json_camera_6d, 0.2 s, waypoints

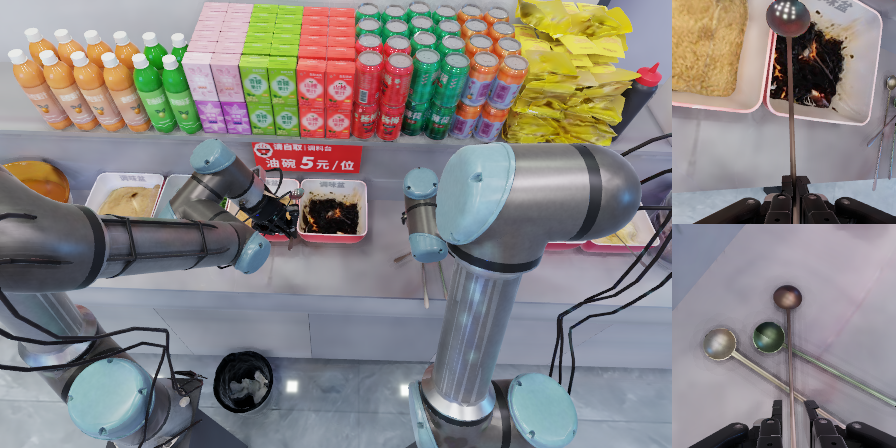R 237 46 1159, 18 44 88, 53 71 -46, 20. L -110 23 1020, 42 49 76, 90 -32 -29, 7. Camera 1052, 3 -56 -83
{"right": {"position": [0.237, 0.046, 1.159], "rotation": [0.830, -0.548, 0.103, 0.528, 0.713, -0.461], "gripper": 0.020}, "left": {"position": [-0.110, 0.023, 1.020], "rotation": [-0.100, -0.808, 0.581, 0.901, -0.322, -0.292], "gripper": 0.007}}

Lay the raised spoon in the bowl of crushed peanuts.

{"right": {"position": [0.237, 0.046, 1.159], "rotation": [0.830, -0.549, 0.101, 0.528, 0.713, -0.461], "gripper": 0.020}, "left": {"position": [-0.133, 0.018, 1.025], "rotation": [-0.072, -0.790, 0.609, 0.943, -0.252, -0.216], "gripper": 0.000}}
